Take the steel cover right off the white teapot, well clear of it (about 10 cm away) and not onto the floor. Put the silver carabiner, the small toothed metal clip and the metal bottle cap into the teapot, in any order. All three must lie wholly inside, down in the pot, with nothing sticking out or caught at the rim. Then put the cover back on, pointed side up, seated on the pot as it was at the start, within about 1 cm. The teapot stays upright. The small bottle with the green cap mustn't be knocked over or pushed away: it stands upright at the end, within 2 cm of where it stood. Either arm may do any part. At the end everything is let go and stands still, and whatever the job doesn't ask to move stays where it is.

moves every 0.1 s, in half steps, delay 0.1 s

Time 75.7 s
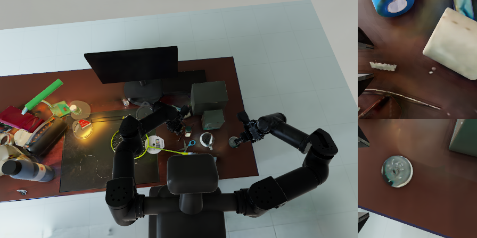C571 R602815327500600501593500537088e639712280 L502837347501600500581500442034e456739306

L501518496
L503514496
L503508496
L501506496
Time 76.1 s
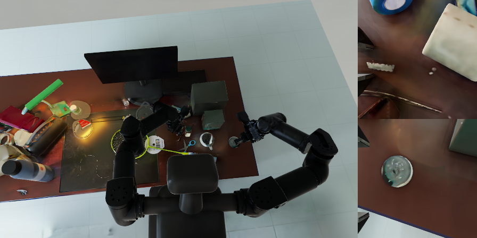C571 R602815327500600501593500537088e639712280 L502839347501600500581500442034e458740306

L501506494
L501506494
L501506494
L501506496
L501506496
L501506496
L501506496
L501506496
L501506496
L501506496
L501506496
L501502496
L501500496
L501500496500500500494
L501500496500500500494
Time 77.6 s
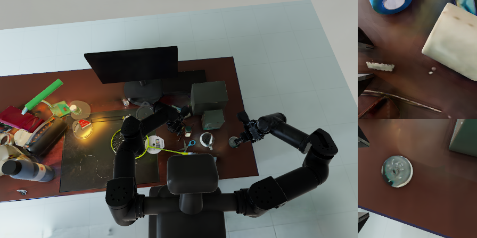C571 R602815327500600501593500537088e639712280 L502839347500600501581500441034e458740306

L501502496500500500488
L501502496498500500488
L501502496498500500488
L501502496500500500488
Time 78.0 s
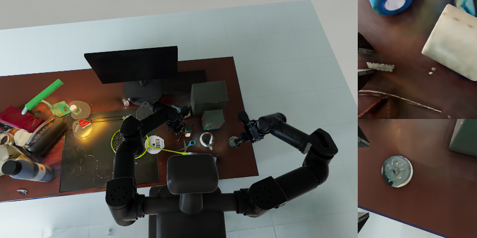C571 R602815327500600501593500537088e639712280 L502838347500600501581500442021e457740306

L503502494500500500489
L503504494498500500491
L501504496498500500493
L501504496500500500494
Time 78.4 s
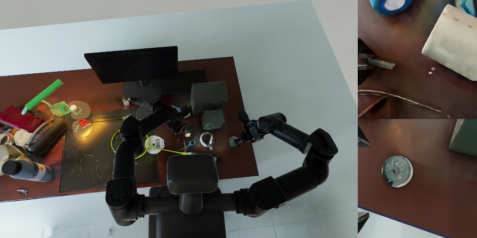C571 R602815327500600501593500537088e639712280 L502838347501600501581500442010e457740306

L501504496500500502495
L501504496500500500495
L501500496500500500504
L501496496
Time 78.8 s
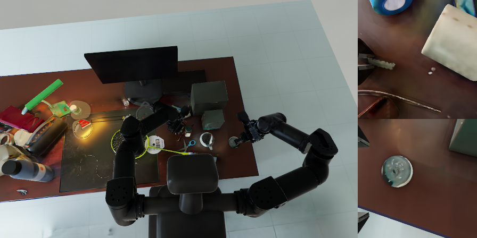C571 R602815327500600501593500537088e639712280 L502838347500600501581500442010e458740306

L501496496
L498496500
hold
hold
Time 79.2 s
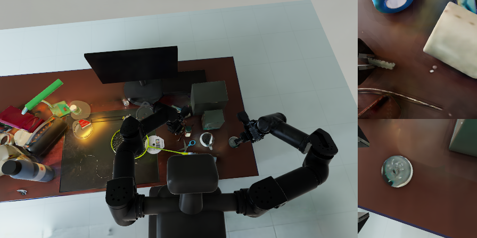C571 R602815327500600501593500537088e639712280 L502838346500600501581500442010e456740306

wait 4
L500474500
L500450500
L501422506
L501404508
L507394509509502493500
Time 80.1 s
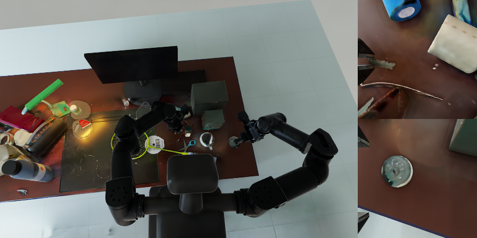C571 R602815327500600501593500537088e639712280 L502824345500600500581500442010e450737306

L511392506516502488500
L527402494518502484500e432480492
L544410488523502483500e447486490
L557444480520504487500
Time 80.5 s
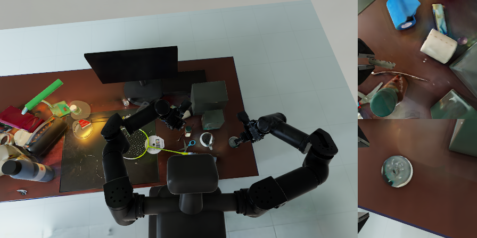C571 R602815327500600501593500537088e639712280 L506806345508599510581500441010e440735305

L566476473516502486500
L565494469514502490500
L569502467514502490500
L571508470514502488500
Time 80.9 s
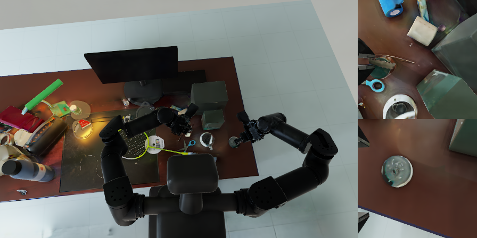C571 R602815327500600501593500537088e639712280 L518800341516596523580501441010e438738303

L570514465512504488500
L567524467512504490500
L565532469512502490500
L561538466510502489500
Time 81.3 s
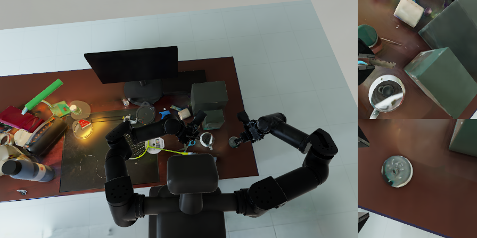C571 R602815327500600501593500537088e639712280 L531803337523592533580501440009e442745300

L555542467510502489500
L548542472509502491500
L538538475507502493500
L531530480505502495500
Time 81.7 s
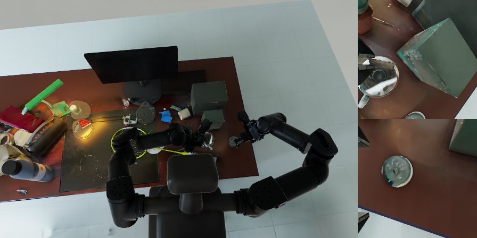C571 R602815327500600501593500537088e639712280 L541811332530587540579501439009e446751296

L520522487
L518518490502500498500
L517516492505500497500
L518516488
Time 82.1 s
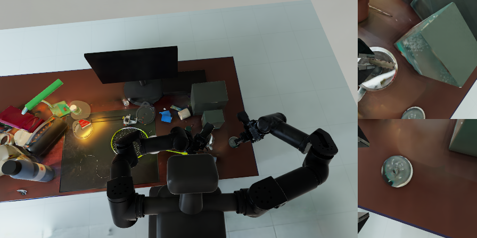C571 R602815327500600501593500537088e639711280 L545814330532585542579501439009e448754294

L516514490502502498500
L513512494
L511514493502500498500
L513512494
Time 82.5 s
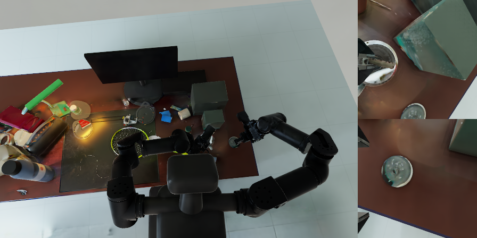C571 R602815327500600501593500537088e639711280 L548817329533584543579501438009e450755293

L511510493502500498500
L507506495
L505504497
hold
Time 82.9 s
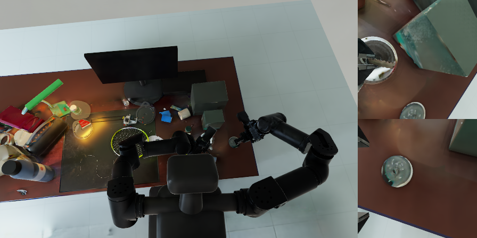C571 R602815327500600501593500537088e639711280 L549818328534583545579501439009e451756292

hold
hold
L507516505500500498490
L511528508
L507532507
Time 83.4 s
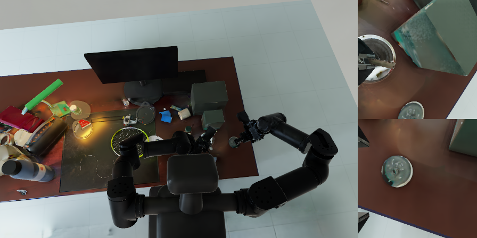C571 R602815327500600501593500537088e639711280 L550820329535582545579500438009e451756292

L506518503
L504512503
L507512505
L507514507
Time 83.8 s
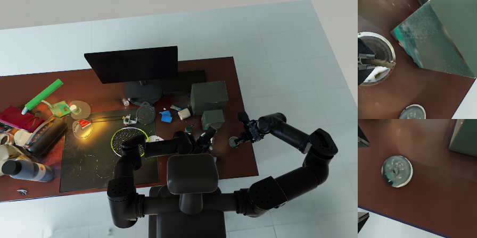C571 R602815327500600501593500537088e639711280 L551824330535583545579500439009e453757291

L505514507
L505514507
L505512505
L505510505
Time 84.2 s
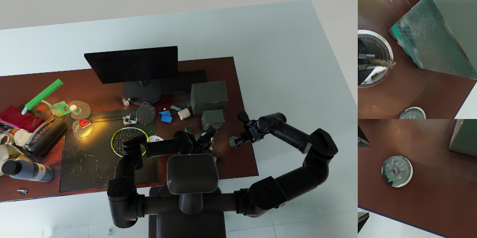C571 R602815327500600501593500537088e639711280 L552827332535583545579500439009e455757291

L504506503500500500514
L502502500500500500509
L502500500500500500506
hold
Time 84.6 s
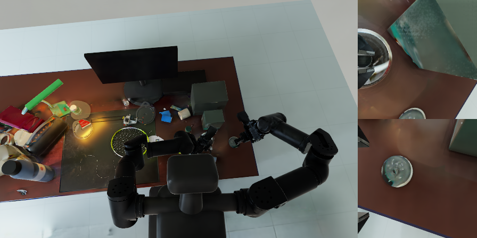C571 R602815327500600501593500537088e639711280 L552828332535583545579500439018e456757291

hold
hold
hold
hold
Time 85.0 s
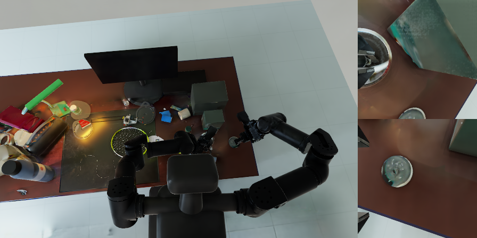C571 R602815327500600501593500537088e639712281 L553828332535583545579500439018e456757291

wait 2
R494514501 L491480489
R490526503500498500500 L483460477
R488532500 L465450475
R488532498 L453452477
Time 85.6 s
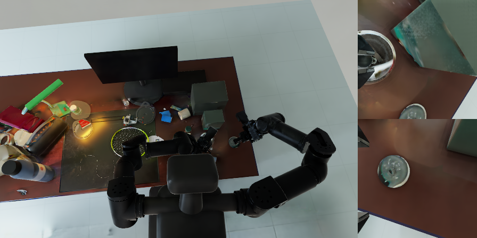C571 R601818328499600501593500537088e638713282 L550823329534583545579500439018e452757291

R490526499 L454460483
R490526499 L447468487500500500512
R490526501 L437470487500500500512
R490526499498498500500 L433474490500500500508
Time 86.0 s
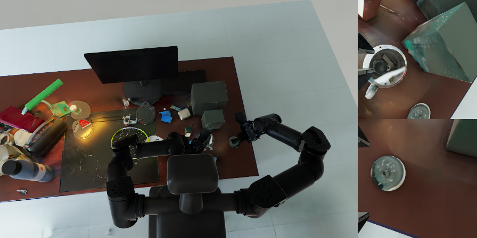C571 R600823329499600501593500537088e636715284 L540815325535583544579500438024e441755290

R490526499 L435476491500500500511
R490528501 L431478490500500500509e437490473
R490526499 L433480490500500500506e440490469
R490526499 L433486489500500500510
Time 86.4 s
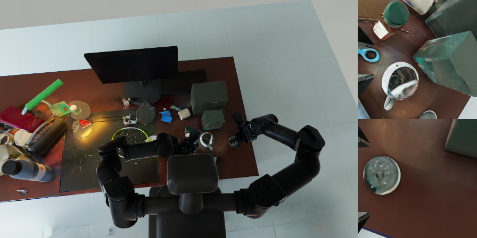C571 R598828330500600501593500538088e634717286 L527811323535583544579500438036e428752286

R488526498498498500500 L429488488500500502509
R488526498 L429490488502500502506
R492516497 L435494487500500500510
R499508496 L441500488500500500509
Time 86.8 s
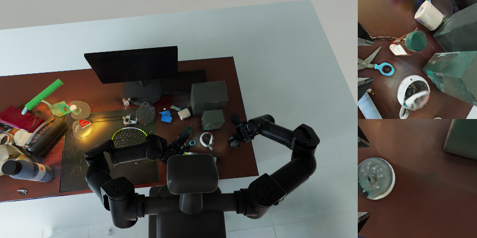C571 R596832330500600501592500538088e632720288 L514808320535583544578500438047e417748281

R500504498 L449500493500498500506
R498502498 L456498494
R499502496 L470498496
R499502496 L476498497502500502505e485498480
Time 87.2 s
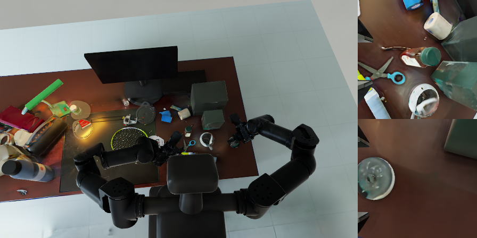C571 R596832330500600500592500538088e632720289 L505809319535583544579500438054e409744275

R498502498 L480498497502500500505e487498480
L480500495
L480500497
L484498498
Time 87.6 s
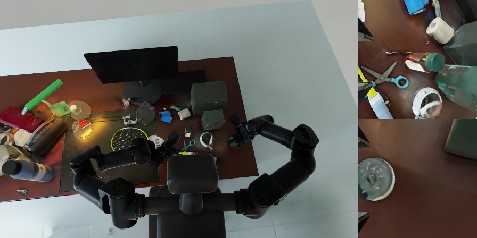C571 R596832330500600500592500539088e632720289 L501809318535583544579500438058e406743272

L484498500
L486498498
L486498498
L492498499
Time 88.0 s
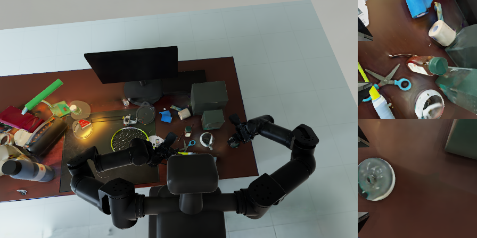C571 R596832330500600500592500539088e632720289 L499809318535583545579500438058e404742271

L496498501
L498498502
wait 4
R500518500
R498532500
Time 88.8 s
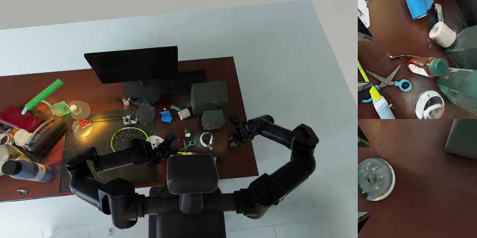C571 R596833330500600500592500539088e632720289 L498808318535582545579500438058e403741271

R499534496
R501522496
R502518498
R502518500
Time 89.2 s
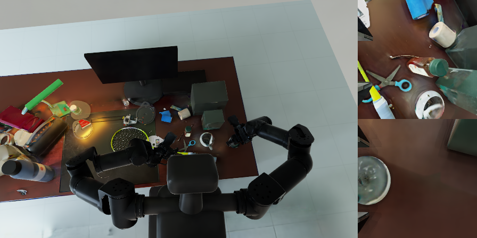C571 R596839330500600500592500539088e630723290 L498808318535582545579500438058e403741270

R500516498
R500514498
R502508500
R502504500500500500494
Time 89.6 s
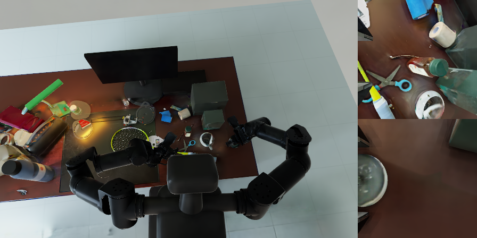C571 R596841330500600500592500539088e629724291 L498808318535582545579500438058e403741270

R502500502500500500494
R500500500500500500488
R500500500500500500488
R500500500500500500488
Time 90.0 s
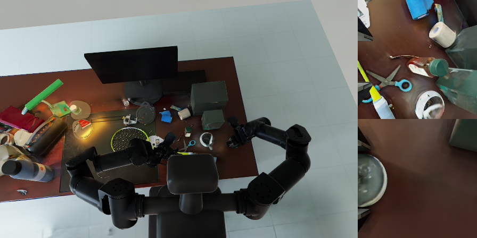C571 R596841330500600500592500539078e629725291 L498808318535582545579500438058e403741270

R500500500500500500489
R498502500500500500490
R498502500500500500491
R498502500500500500494
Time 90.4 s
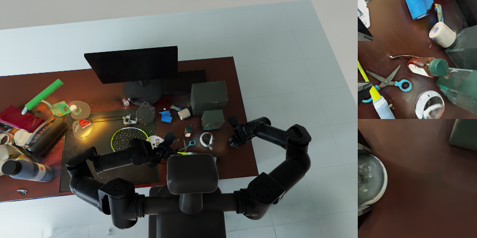C571 R596841330500600500592500539073e629724291 L498808318535582545579500438058e403741270

R498502500500500500494
R498496500500500500504
R498488500
R498490500
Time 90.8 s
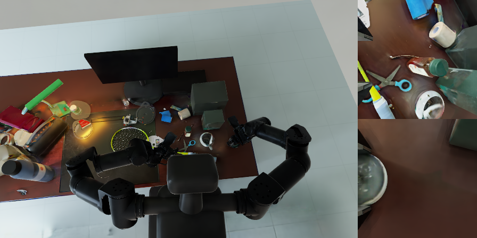C571 R596841330500600500592500539073e629724291 L498808318535582545579500438058e403741270

R502494502
R500496502
R500496502
R499496504
R501496504
hold
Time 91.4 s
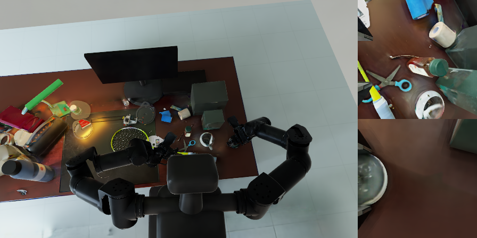C571 R596840330500600500592500539073e629724290 L498808318535582545579500438058e403741270

hold
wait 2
R500474500
R498448500
R489422507502492500500
